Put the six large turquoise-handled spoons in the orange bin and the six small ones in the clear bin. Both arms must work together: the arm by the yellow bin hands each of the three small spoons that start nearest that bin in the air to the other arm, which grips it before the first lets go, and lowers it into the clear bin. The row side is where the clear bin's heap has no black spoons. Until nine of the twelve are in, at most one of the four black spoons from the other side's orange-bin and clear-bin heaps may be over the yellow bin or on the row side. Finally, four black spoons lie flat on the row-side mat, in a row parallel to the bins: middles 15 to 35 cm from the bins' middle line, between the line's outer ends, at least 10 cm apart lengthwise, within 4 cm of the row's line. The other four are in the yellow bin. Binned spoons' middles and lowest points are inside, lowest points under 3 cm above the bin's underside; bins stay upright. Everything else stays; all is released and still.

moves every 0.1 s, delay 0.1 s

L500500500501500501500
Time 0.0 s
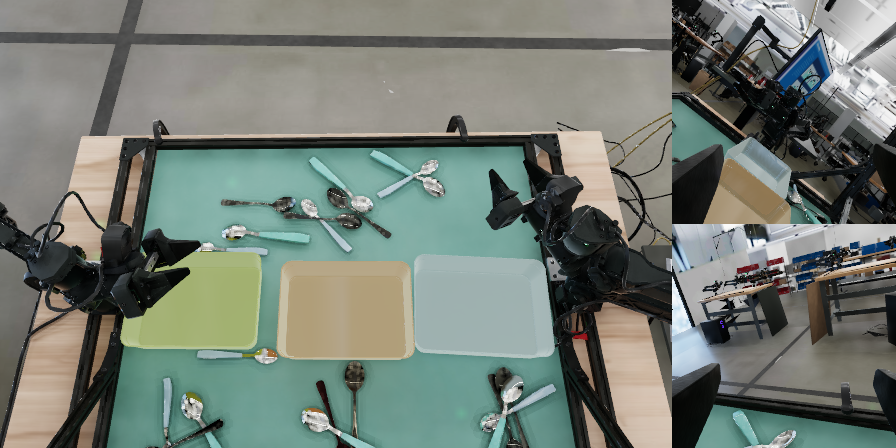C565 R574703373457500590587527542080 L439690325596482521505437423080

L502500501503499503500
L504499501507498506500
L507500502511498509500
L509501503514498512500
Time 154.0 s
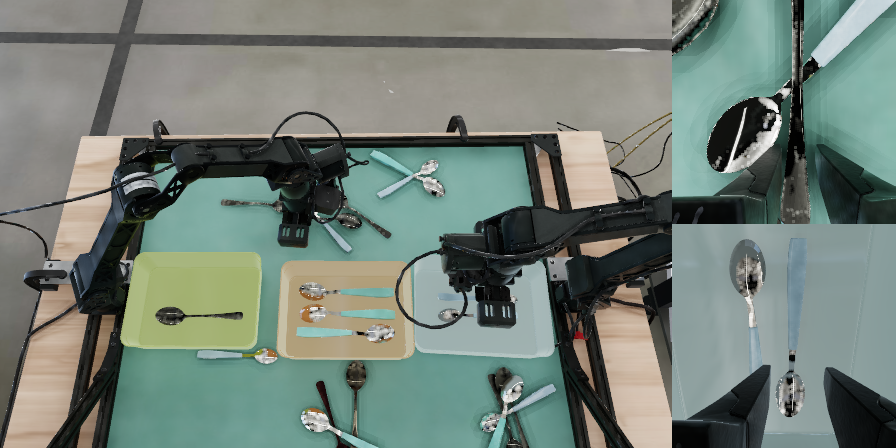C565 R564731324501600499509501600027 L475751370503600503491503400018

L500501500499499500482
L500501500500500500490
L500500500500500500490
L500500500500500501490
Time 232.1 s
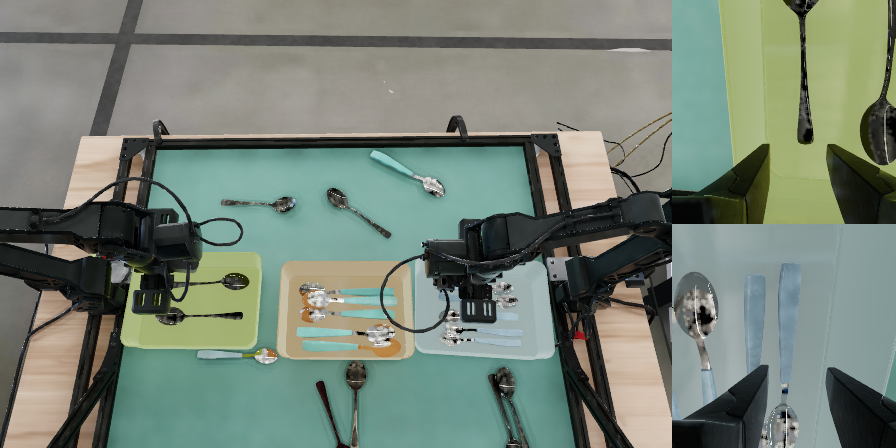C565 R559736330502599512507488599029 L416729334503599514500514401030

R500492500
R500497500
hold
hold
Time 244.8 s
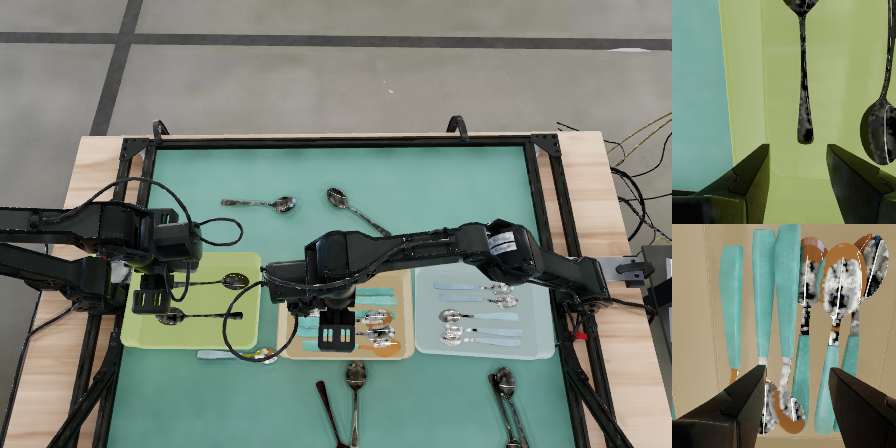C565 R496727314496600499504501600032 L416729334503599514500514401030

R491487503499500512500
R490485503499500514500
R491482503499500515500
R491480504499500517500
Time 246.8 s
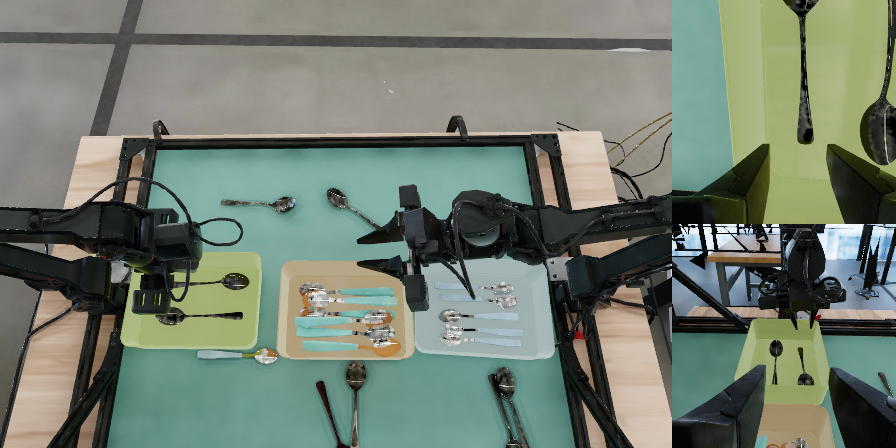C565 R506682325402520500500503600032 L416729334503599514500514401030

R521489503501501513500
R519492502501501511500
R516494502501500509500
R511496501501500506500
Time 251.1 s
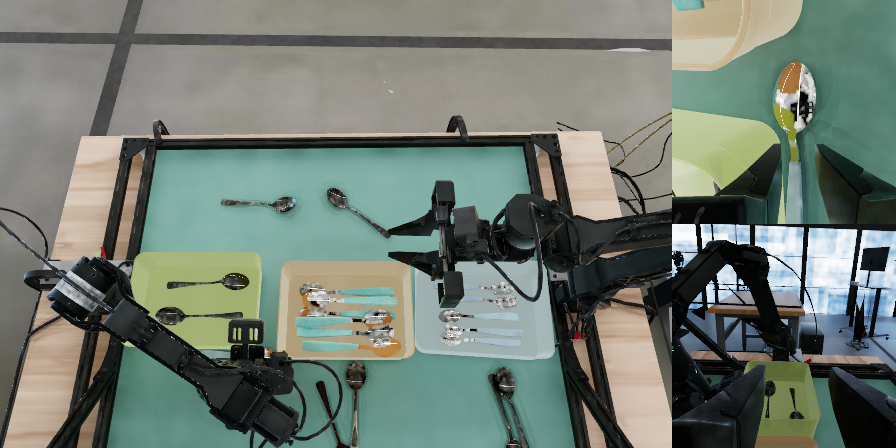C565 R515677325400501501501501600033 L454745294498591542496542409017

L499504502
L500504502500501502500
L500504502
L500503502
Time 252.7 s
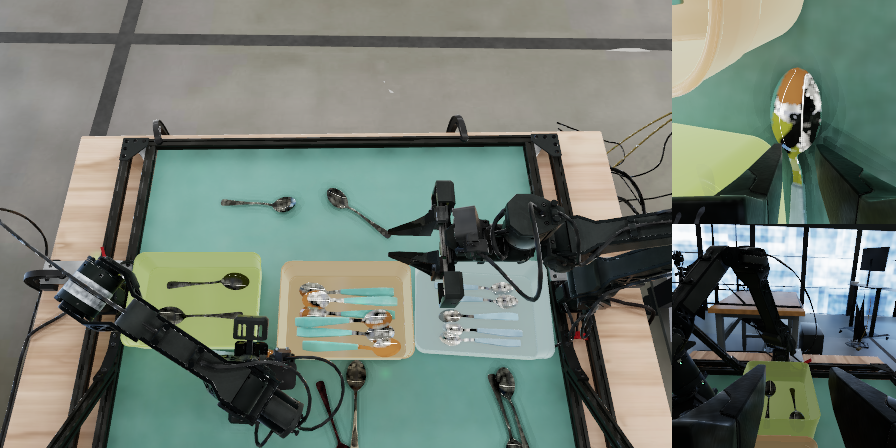C565 R515677325400501501501501600033 L454750297496591542494542409017

L499502501
L499502501
L499502501
L499502501
L499502501
L499502501
L499502501
L499502501
L499502501
L499502501
L499503501
L499502501
L498502501
L496502501
L495503502
L494503502
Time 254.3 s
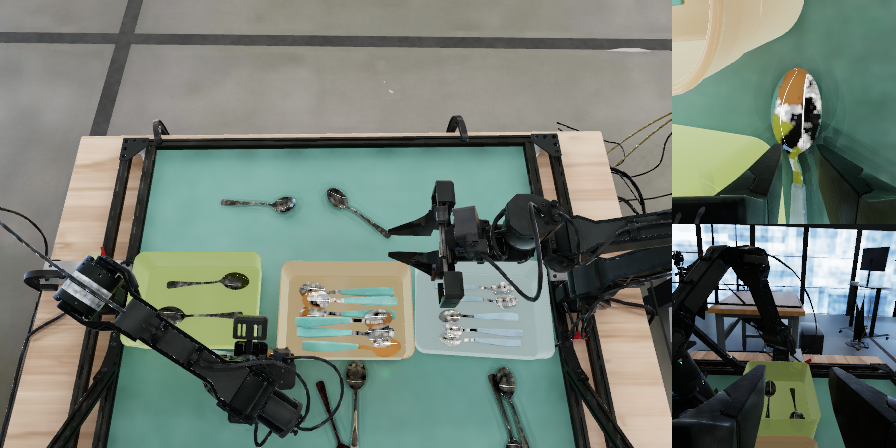C565 R515677325400501501501501600033 L454750297498591542494542409017

L495502501
L496502501
L497502501
L498502500
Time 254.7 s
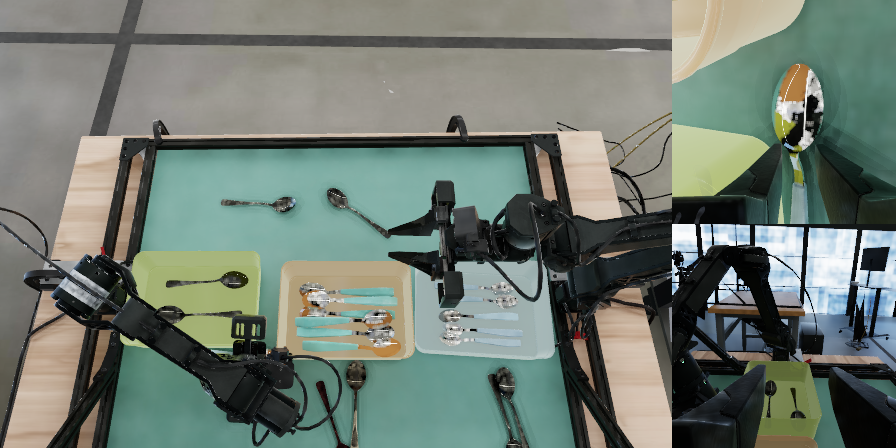C565 R515677325400501501501501600033 L453750297498591542494542409017

L499502500
L498502500
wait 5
L498501501
L496501501
L495502500
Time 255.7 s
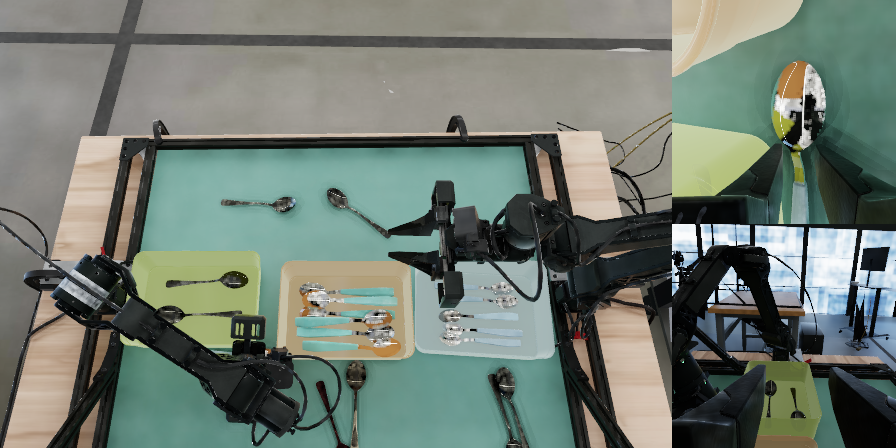C565 R515677325400501501501501600033 L453750297498591542494542409017

L496502500
L497502500
L498502500
L498501500
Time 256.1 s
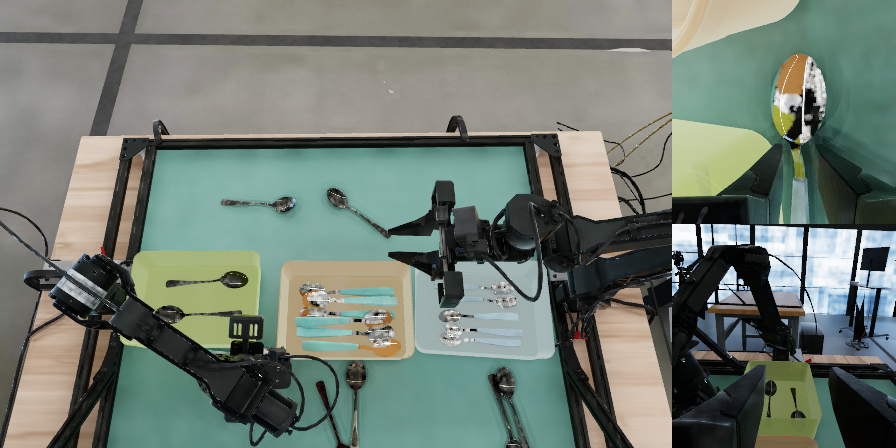C565 R515677325400501501501501600033 L452750297497591542494542409016

L498501500
L498502500
L499501500
L499501500
L499501500
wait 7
L499501500499500501483
L499501500499500501483
L499501499500500501493
L499501500500500501494
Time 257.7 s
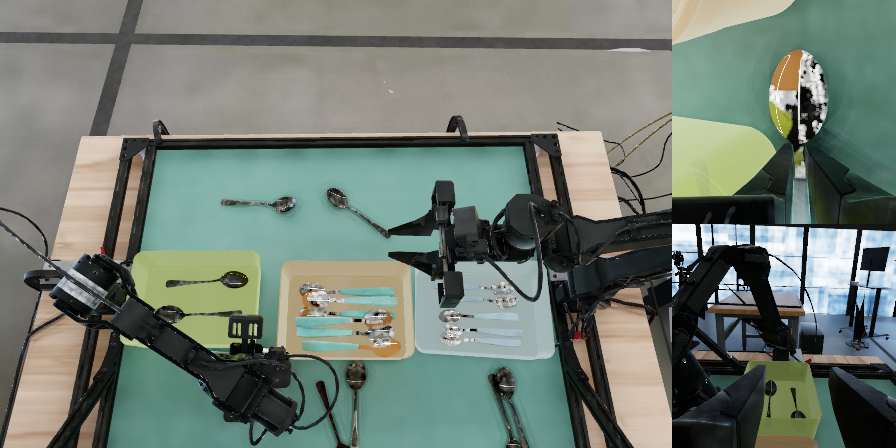C565 R515677325400501501501501600033 L452750297496591542494542409007

L500500500500500500494
L499495497
L499491493
L500488491
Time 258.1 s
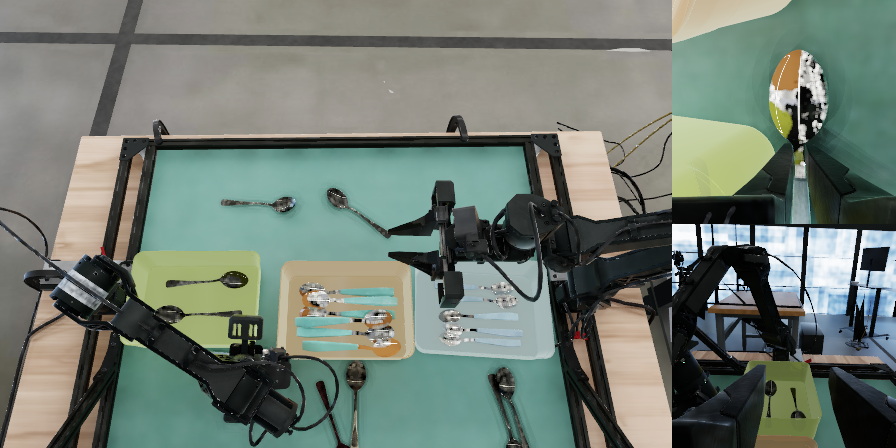C565 R515677325400501501501501600033 L451749296495591541493541409007

L500486493
L500485492
L500485492
L500486492
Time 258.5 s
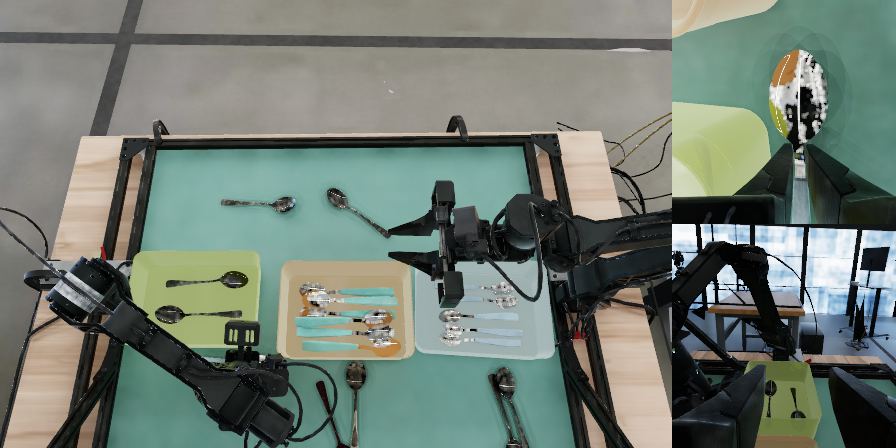C565 R515677325400501501501501600033 L451744293495591542493541409007

L501486492
L501486496
L501486499
L501486501
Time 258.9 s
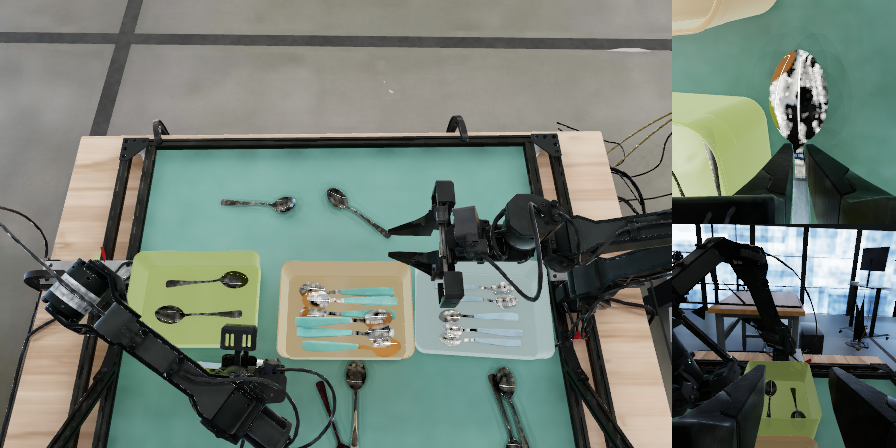C565 R515677325400501501501501600033 L451739291495591542493541409007

L501485500
L500485500
L500486500
L501486500
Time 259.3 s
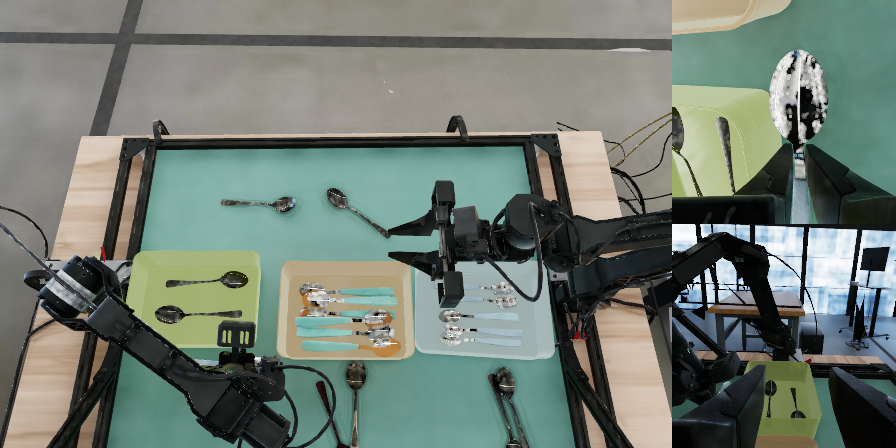C565 R515677325400501501501501600033 L451734291495591542493541409007

L501485500
L500485500
L500485501
L500486501
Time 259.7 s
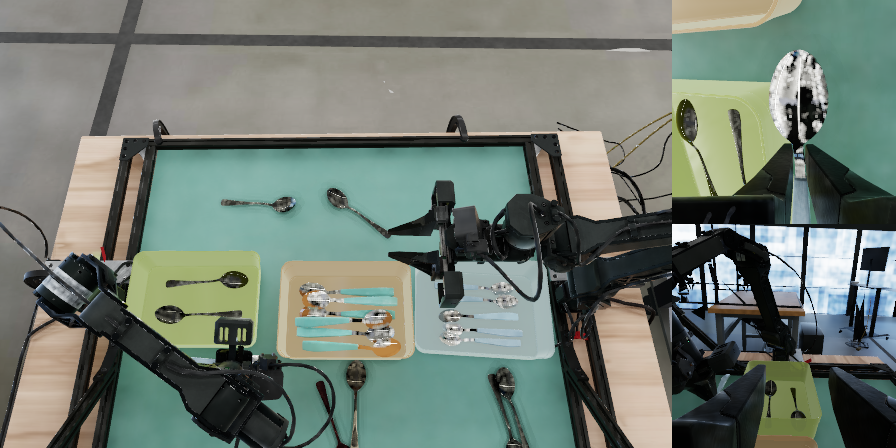C565 R515677325400501501501501600033 L450729291495591542493541409007

L501485500
L501491500
L501496500
hold
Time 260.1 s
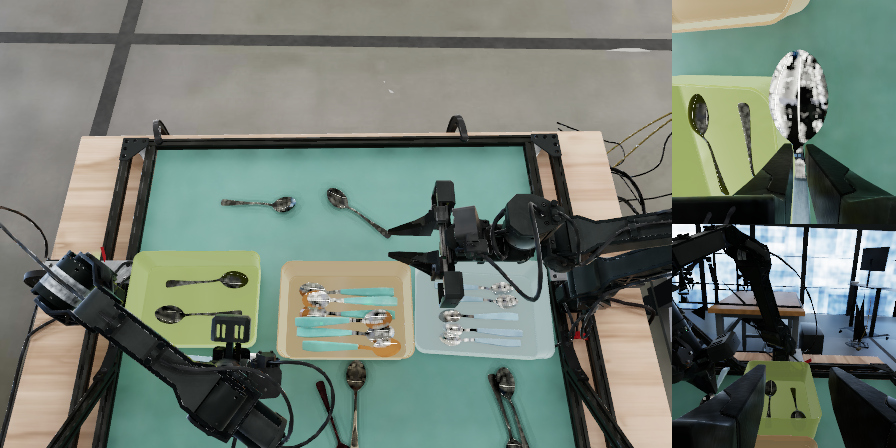C565 R515677325400501501501501600033 L451725291495591542493541409007

hold
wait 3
L501500500499500499494
L505501500497499498494
L510501499495499496494
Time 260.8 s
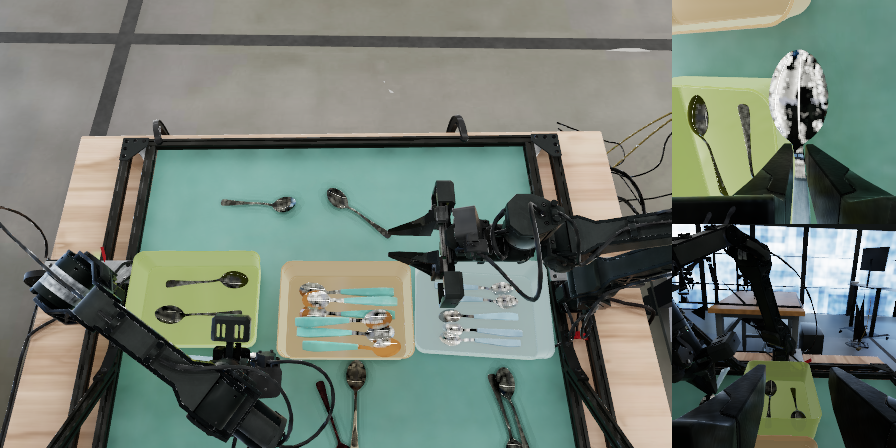C565 R515677325400501501501501600033 L451725291496591541494540409007

L514502499493500494494
L519502499491500491494
L524501499489500489494
L528499499488499487494
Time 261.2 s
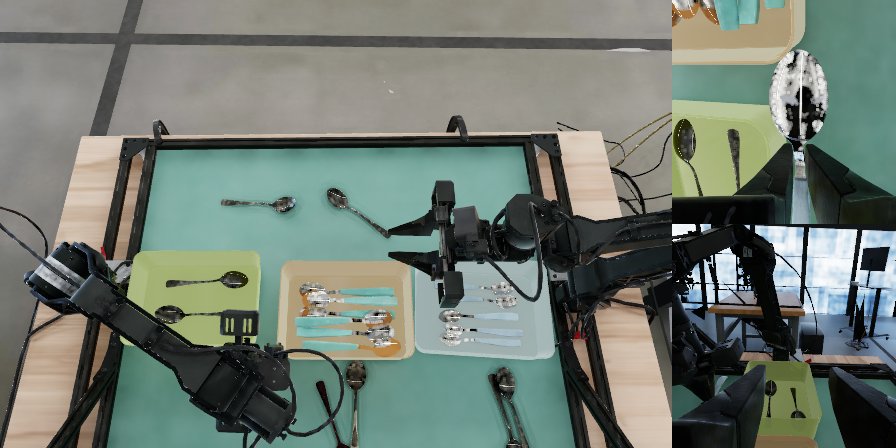C565 R515677325400501501501501600033 L458726291506595529499530404007

L533496500488500485494
L536492502488500483494
L539488505487500481494
L540483507488501479494
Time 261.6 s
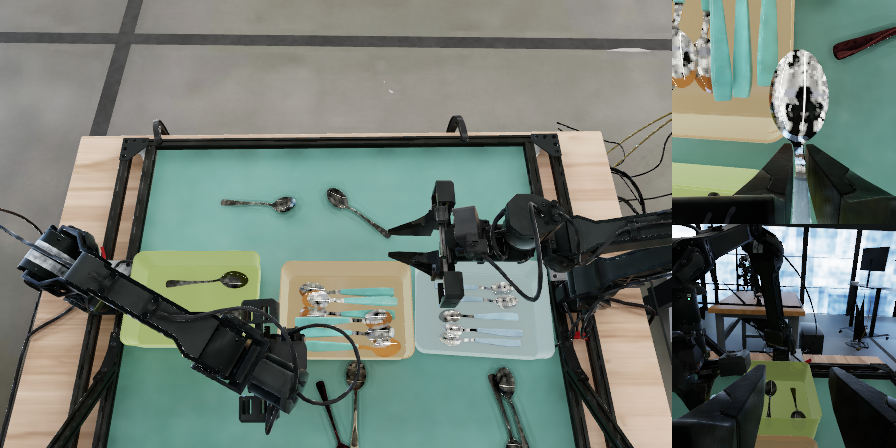C565 R515677325400501501501501600033 L472724292528595513504512401007

L541476510489501477494
L540471514491501476494
L539466517492501475494
L536462520494501474494
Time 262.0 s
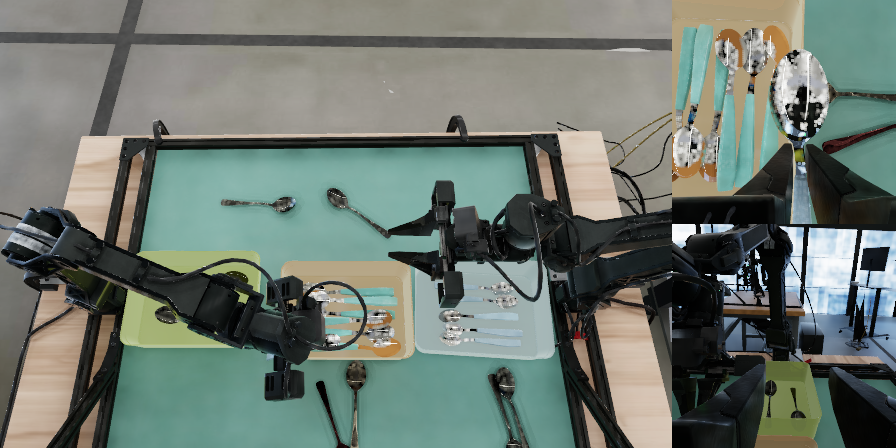C565 R515677325400501501501501600033 L489713297558582500504497400007

L531457523496501473494
L526454525497501473494
L521452526499500474494
L516452527500500475494
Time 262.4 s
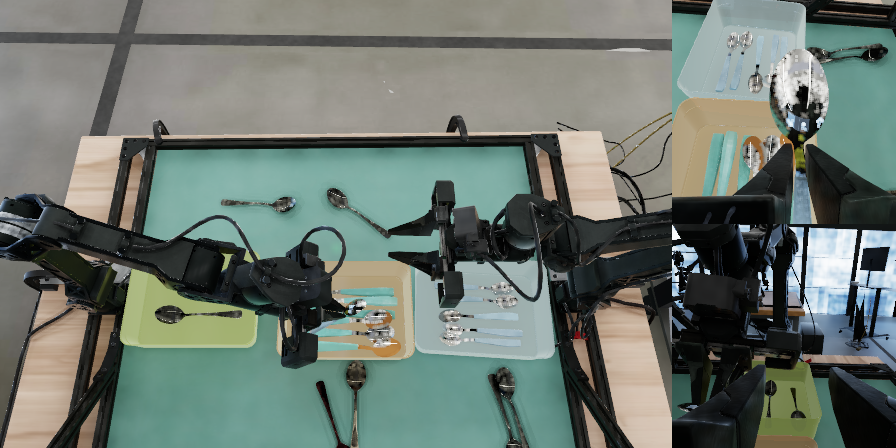C565 R515677325400501501501501600033 L500696307583555496501491400007

L510453526502499476494
L505455525503499477494
L501458522504499480494
L498463521504498482494
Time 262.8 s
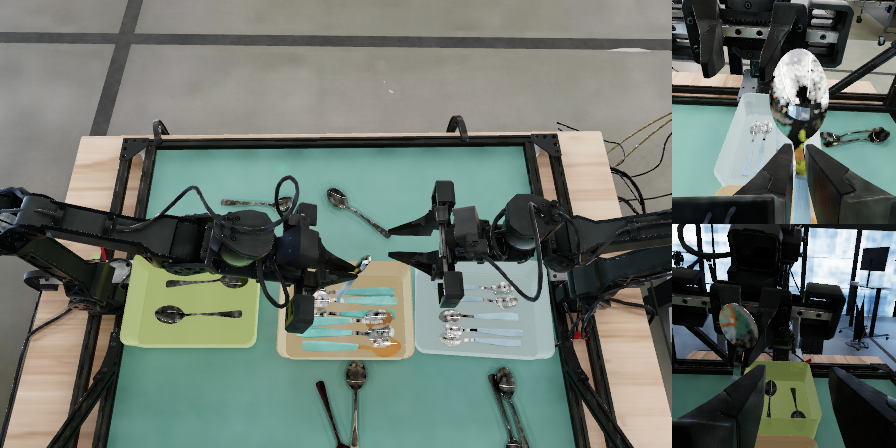C565 R515677325400501501501501600033 L503678317596527499500494400007

L496468517503499485494
L496476514503499488494
L496482510503499491494
L498490505502499495494
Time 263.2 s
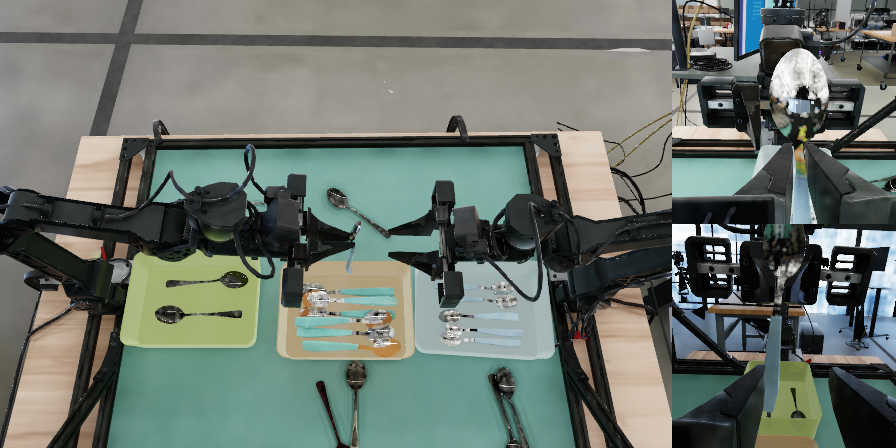C565 R515677325400501501501501600033 L502667323600509501501498400007

L499495502
hold
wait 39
R491498499
R474499497
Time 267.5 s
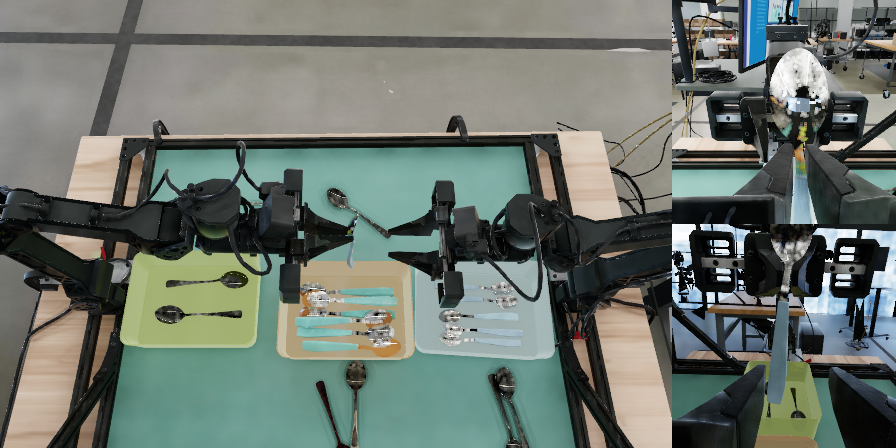C565 R514678325400501501501501600033 L502666323600508501501499400007

R469498497
R482499498
R495500499
hold
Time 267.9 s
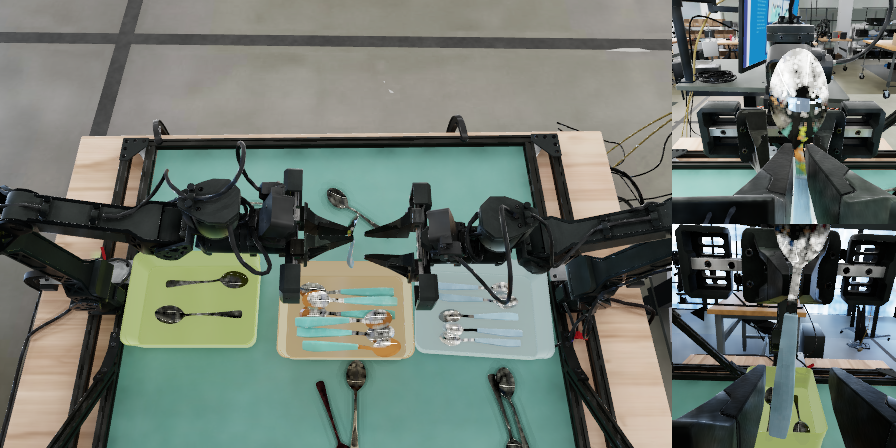C565 R507677325400501501501501600033 L502666323600508501501499400007

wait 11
R497499499
R495498499
R494497499
R494498499
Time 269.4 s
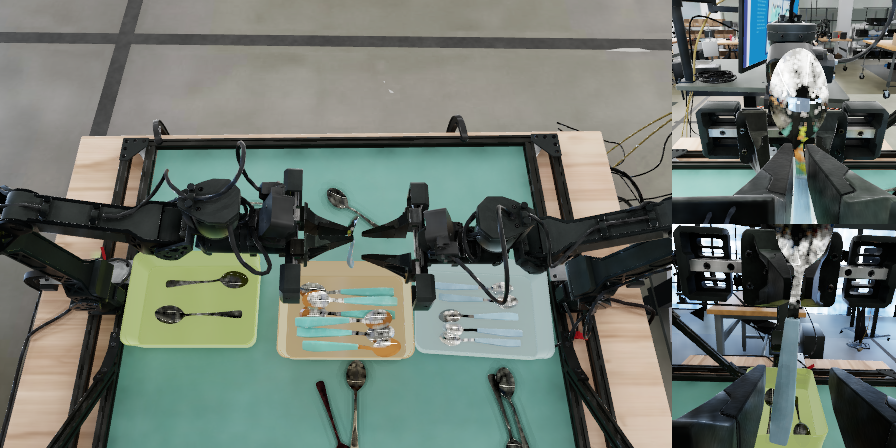C565 R505677324400501501501501600033 L502666323600508501501499400007

R494499499
R495498499
R496498499
R497499499
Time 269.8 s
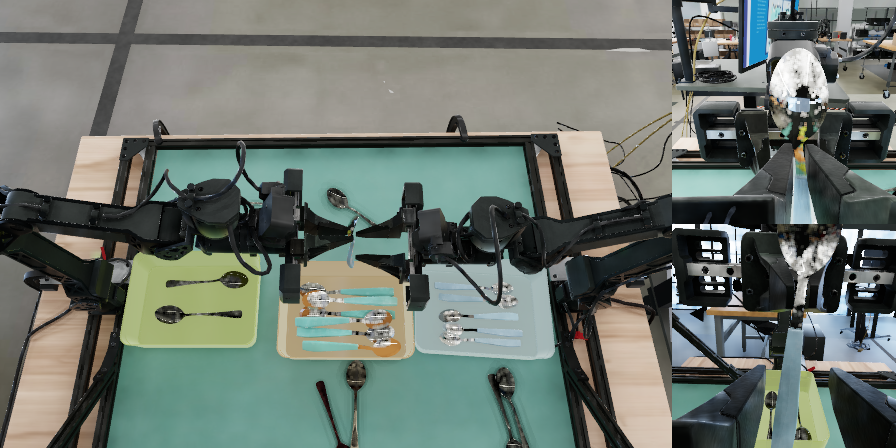C565 R503676324400501501501501600033 L502666323600508501501499400007

R497499499
R496498499
R496498500
R496500500
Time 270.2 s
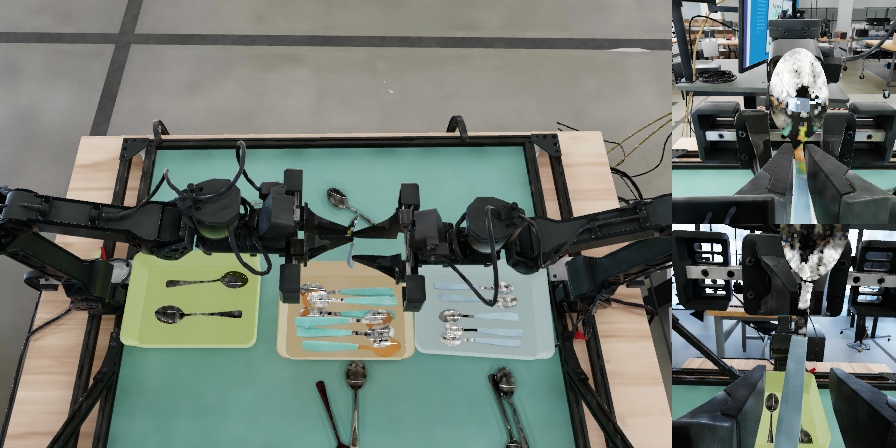C565 R501676324400501501501501600033 L502666323600508501501499400007

R496499499
R496499499
R496499500
R496499499
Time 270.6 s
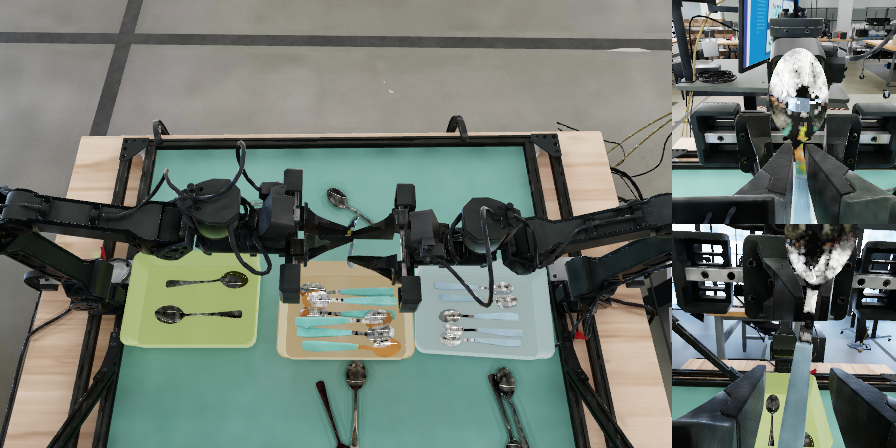C565 R500675323400501501501501600033 L502666323600508501501499400007

R496499499
R498499499
hold
hold
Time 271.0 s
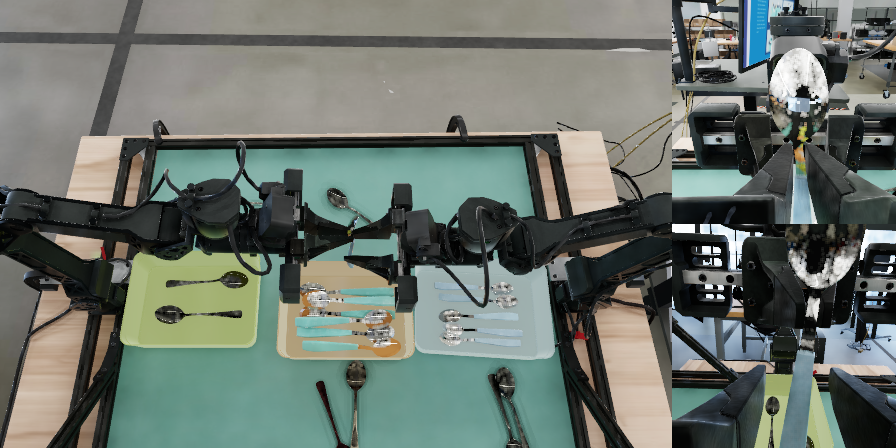C565 R499675323400501501501501600033 L502666323600508501501499400007

hold
hold
R500500500500500500467
R500500500500500500467
R500500500500500500480
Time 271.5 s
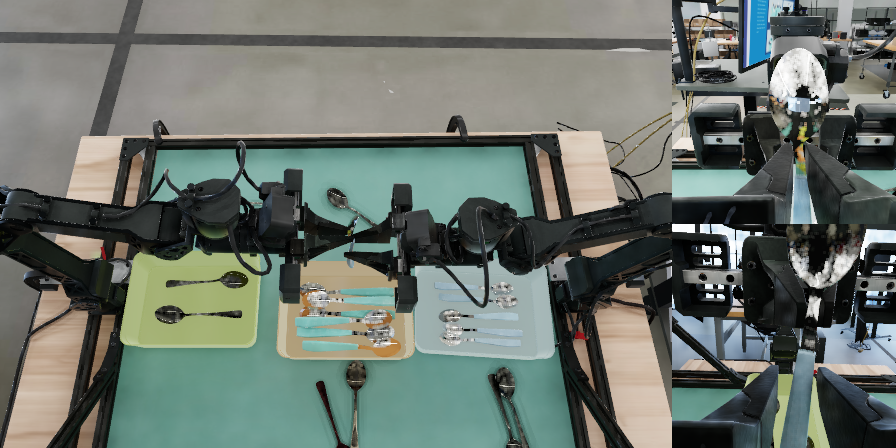C565 R499675323400501501501501600010 L502666323600508501501499400007

R500500500500500500490
R500500500500500500490
R500500500500500500490
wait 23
L500500500500500500528
L500500500500500500528
L500500500500500500521
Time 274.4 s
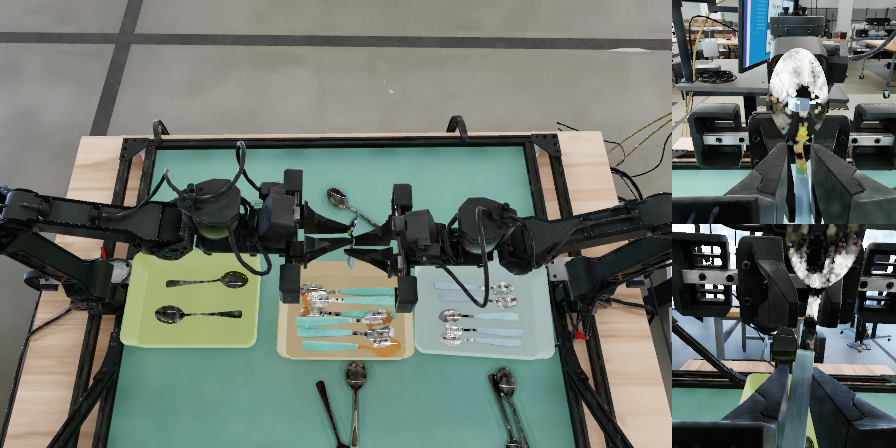C565 R499675323400501501501501600010 L502666323600508501501499400030

hold
hold
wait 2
L496496500
L492491500
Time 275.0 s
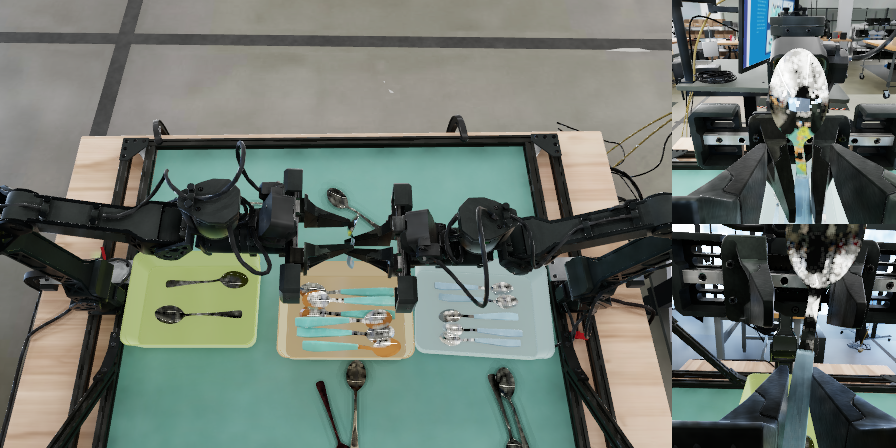C565 R499675323400501501501501600010 L502665323600508501501499400033

L491490500
L491490500
L491490500
L491490500
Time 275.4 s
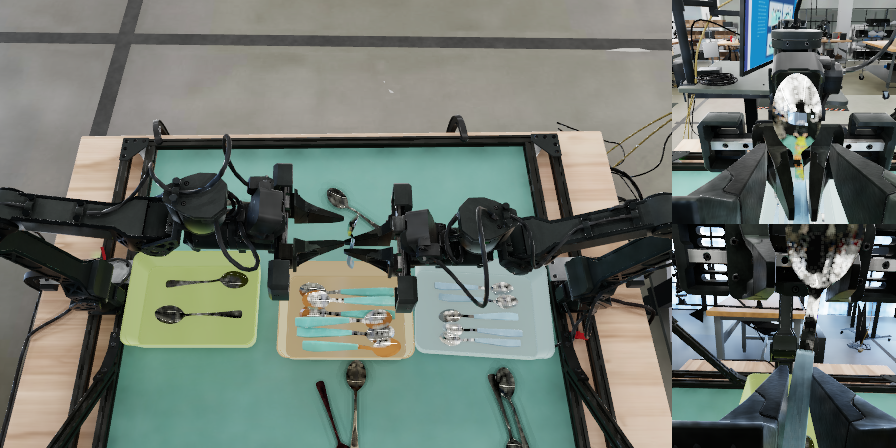C565 R499675323400501501501501600010 L498661324600508501501499400033

L494494500
L498499500
hold
hold
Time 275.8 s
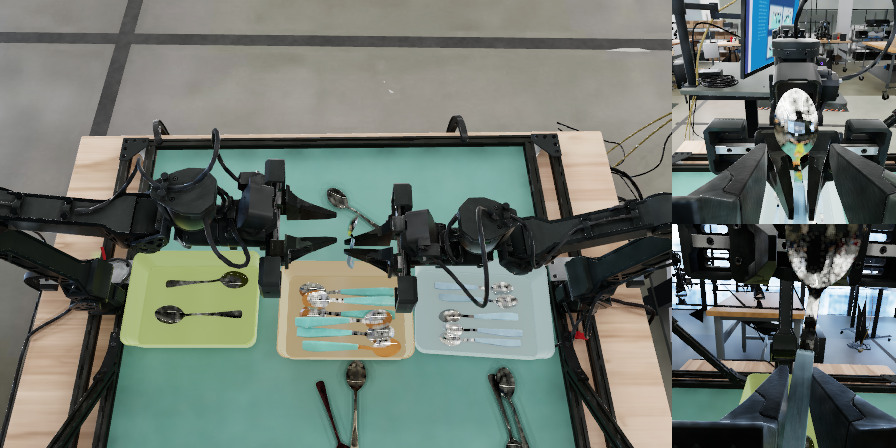C565 R499675323400501501501501600010 L496659324600508501501499400033

hold
R500502500500500499490
R500508500500499496490
R500516499500499493490
R501525498499499489490
R503532498499500485490
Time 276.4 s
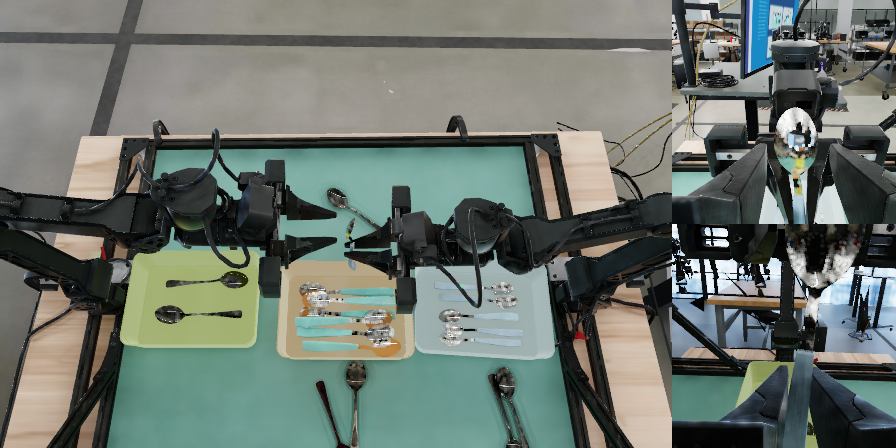C565 R499680323400510500500501600010 L496659324600508501501499400033

R506540497499500482490
R510545497499499479490
R515548497499499477490
R520550497499500476490
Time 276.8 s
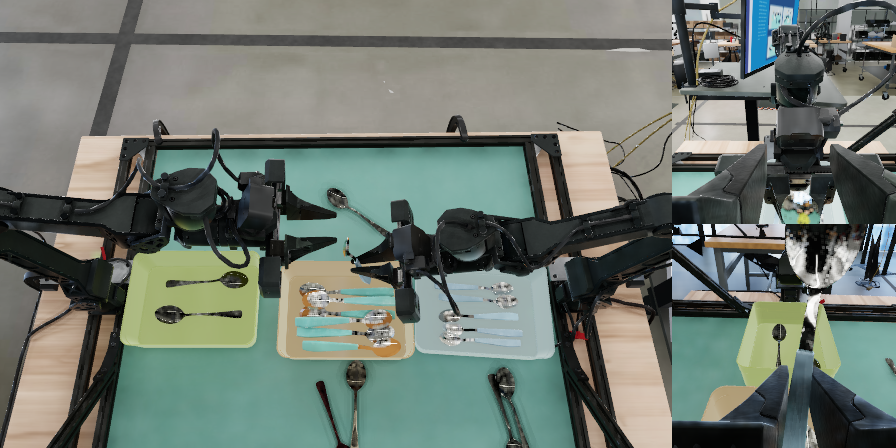C565 R504698322407538499500503600010 L496659324600508501501499400033

R526551497499500474490
R532551497499500473490
R537549498499500472490
R542546498499500472490
